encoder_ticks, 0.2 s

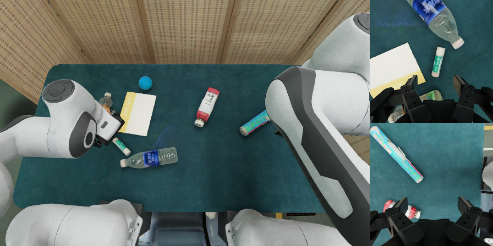R joints 0 -41 -1 -154 0 112 45, 327 -257 319, -1 2 -100, -100 4 1, 85. L joints -1 -30 11 -174 9 144 74, 297 287 153, 2 0 -100, -89 46 -2, 62. Camera 83 -9 856, 37 4 -93, 7 -100 -1
2043,1578,2036,301,2052,3322,2565,85,2042,1704,2172,72,2152,3692,2886,62

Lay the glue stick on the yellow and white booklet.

2043,1578,2036,301,2052,3322,2565,85,2032,1821,2201,58,2175,3812,2961,62
